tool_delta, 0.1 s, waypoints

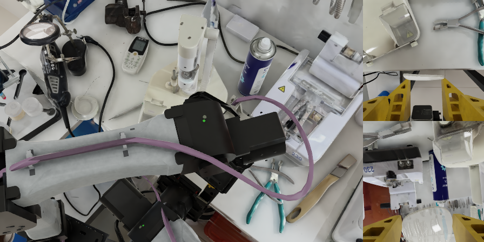R 43 685 179, 54 42 73, -78 -7 62, 46. L 50 625 183, 8 97 24, 78 9 -62, 66. Camera 831, 0 92 38, 100 0 0

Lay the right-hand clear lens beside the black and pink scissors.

R500500500500500501496 L500501507499501498501
